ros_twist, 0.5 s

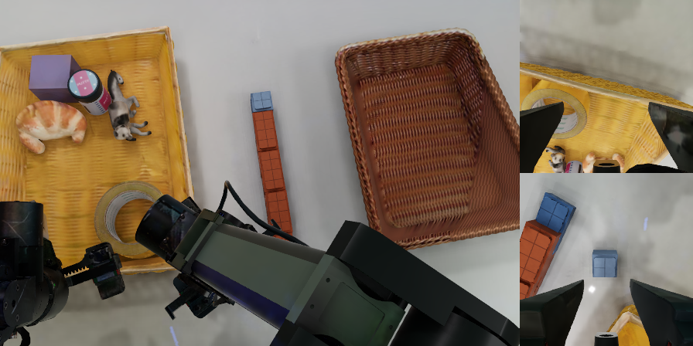R 270 7 62, -1 0 -100, -40 92 1, 47. L 296 200 136, 11 1 -99, -12 99 0, 83. Camera 210 -22 802, 25 -6 -97, -24 -97 0

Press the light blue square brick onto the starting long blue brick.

right_twist: {linear: {x: 0.000, y: 0.002, z: -0.016}, angular: {x: 0.00, y: 0.00, z: 0.00}}
right_gripper: {position: 0.047}
left_twist: {linear: {x: 0.004, y: 0.000, z: 0.002}, angular: {x: 0.00, y: -0.02, z: 0.00}}
left_gripper: {position: 0.083}
